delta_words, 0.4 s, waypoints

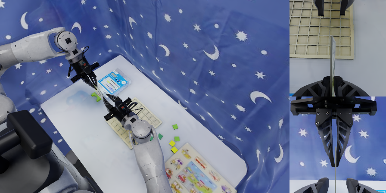R -184 790 473, -69 6 72, 72 0 69, 21. L -248 791 540, 37 84 -40, -73 -1 -69, 2. Camera 984, 0 85 52, 100 0 0

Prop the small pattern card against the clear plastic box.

R down 1 near 1 tipaway 0 open 1 L left 20 down 52 away 76 tipaway 8 cw 2 tipleft 21 close 2
